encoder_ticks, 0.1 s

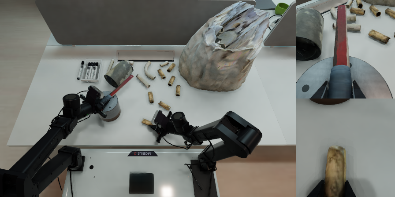R joints 43 82 9 41 -18 -12, 192 -53 19, 37 78 -51, 90 -43 0, 22. L joints -10 48 22 -2 26 15, 272 178 134, 69 -58 -44, -65 -76 0, 26. Camera -158 -18 879, 51 -1 -86, 0 -100 1
2541,2981,2153,2518,1844,1907,22,1932,2591,2298,2024,2348,2220,26

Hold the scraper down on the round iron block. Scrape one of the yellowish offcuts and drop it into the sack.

2541,2979,2153,2515,1843,1907,0,1932,2592,2298,2025,2348,2219,0
